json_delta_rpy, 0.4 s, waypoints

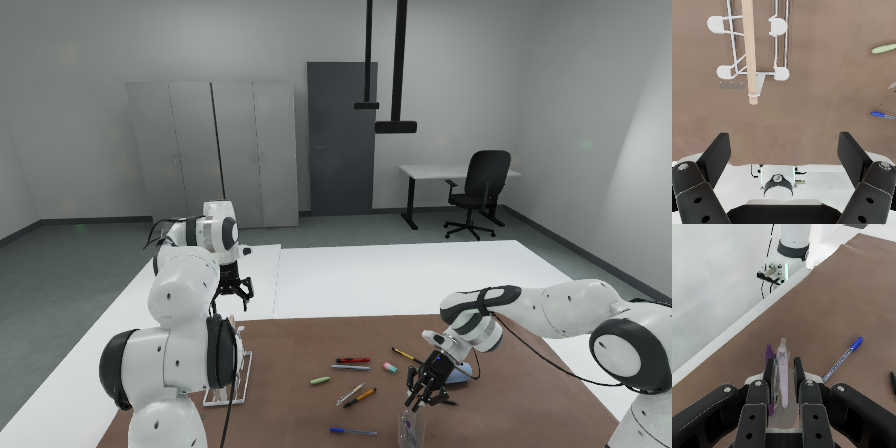R 305 -88 148, -48 69 -55, 81 58 2, 21. L 513 436 337, -15 -3 -99, 5 -100 3, 88. Camera -411 180 976, 93 -7 -36, -7 -100 0

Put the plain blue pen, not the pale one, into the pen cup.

{"right": {"position": {"x": 13.6, "y": 15.7, "z": 33.6}, "rotation": {"roll": -20.6, "pitch": -1.0, "yaw": -3.7}}, "left": {"grip": 1.00}}
